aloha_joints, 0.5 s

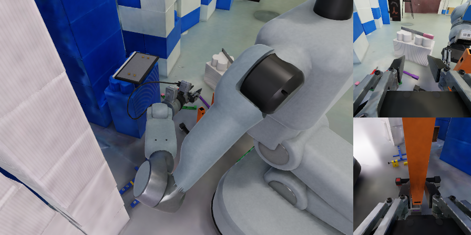R joints -53 31 -25 95 26 12 -36, 302 -80 201, 14 86 -49, 99 -16 1, 24. L joints 51 -49 14 -93 -32 -4 38, 400 -45 299, 24 -94 -23, -96 -26 6, 43. Camera -143 566 1000, 50 -44 -75, -66 -75 0
[0.895, -0.854, 0.245, -1.617, -0.555, -0.065, 0.671, 0.43, -0.929, 0.545, -0.439, 1.656, 0.459, 0.218, -0.633, 0.24]

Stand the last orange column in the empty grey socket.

[0.895, -0.854, 0.245, -1.617, -0.555, -0.064, 0.671, 0.44, -0.944, 0.575, -0.434, 1.622, 0.431, 0.224, -0.636, 0.00]
